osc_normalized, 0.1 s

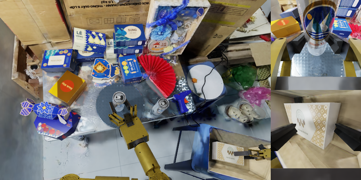R 287 -469 -89, 5 65 -76, -24 -73 -65, 90. L 581 169 118, 83 24 -50, 28 -96 0, 51. Camera 353 207 850, 36 -15 -92, -11 -99 12

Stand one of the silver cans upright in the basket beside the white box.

[0.000, 0.000, 0.000, 0.000, 0.000, 0.000, -1.00, 0.000, 0.001, -0.007, 0.000, 0.000, 0.000, -0.02]
